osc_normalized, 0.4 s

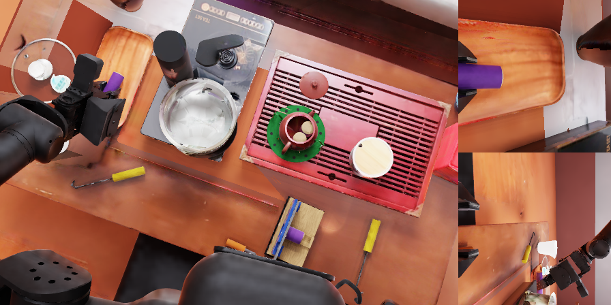R 81 -50 95, 20 95 -24, 98 -20 0, 42. L 432 390 27, 57 -14 -81, -23 -97 0, 29. Camera 156 37 1252, 15 3 -99, 21 -98 0

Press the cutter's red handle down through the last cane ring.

[0.000, 0.000, 0.000, 0.000, 0.000, 0.000, 0.20, -0.005, 0.000, -0.002, 0.000, 0.000, 0.000, 1.00]
